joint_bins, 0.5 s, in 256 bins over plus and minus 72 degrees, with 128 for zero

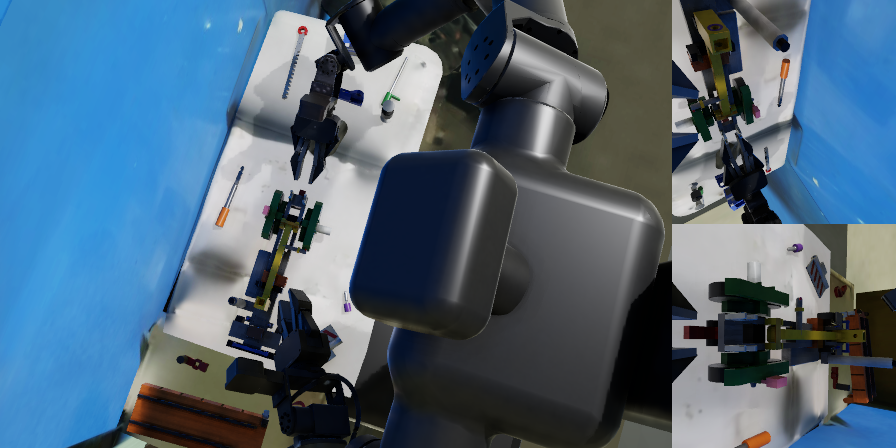R joints -20 -58 65 -79 -26 -28 46, 280 -181 39, -4 86 -51, 100 4 0, 21. L joints 36 61 -22 -140 73 12 11, 212 66 159, 46 -73 -50, -33 -66 67, 27. Camera 124 99 1150, 6 -18 -98, -95 -32 0

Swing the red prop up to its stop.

128 134 129 129 132 131 124 52 128 128 128 128 128 128 128 68
